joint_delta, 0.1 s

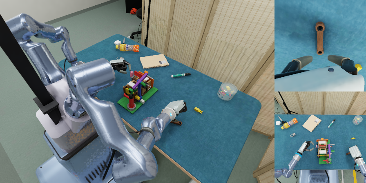R joints -10 -96 55 -95 -79 14 -89, 365 -352 57, 15 -30 -94, 91 42 1, 32, tips -6 69 134, -4 124 141, -12 86 85, -30 85 81, -49 91 78. L joints -46 -102 3 -77 64 72 -41, 395 53 131, 4 -98 -17, 100 5 -2, 24, tips -8 71 134, -6 120 141, 5 86 86, 23 87 81, 41 93 79. Camera -130 -521 780, 49 47 -73, 68 -73 0

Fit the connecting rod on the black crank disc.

R510473495556354502636497i500500500m500500500 L500500500500500500500505t500501500i500499500r500500500
